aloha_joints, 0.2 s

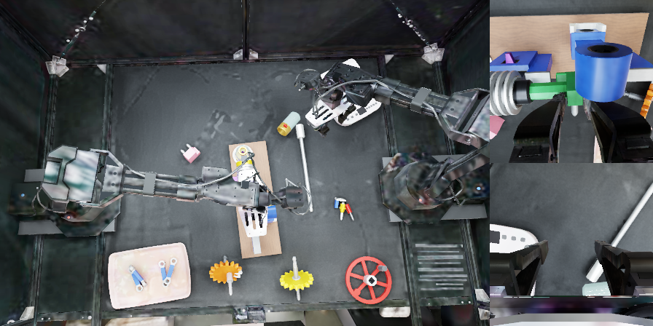R joints -38 5 23 4 77 16, 164 -229 96, -23 -16 -96, -59 81 1, 55. L joints -7 22 -11 1 77 -11, -51 5 140, 2 -3 -100, -100 -10 -2, 16. Camera -158 24 1053, 23 -1 -97, -4 -100 0
[-0.117, 0.387, -0.190, 0.015, 1.339, -0.191, 0.29, -0.669, 0.085, 0.409, 0.078, 1.340, 0.280, 0.99]

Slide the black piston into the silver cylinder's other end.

[-0.101, 0.384, -0.189, 0.015, 1.342, -0.179, 0.00, -0.669, 0.085, 0.409, 0.078, 1.340, 0.280, 1.00]
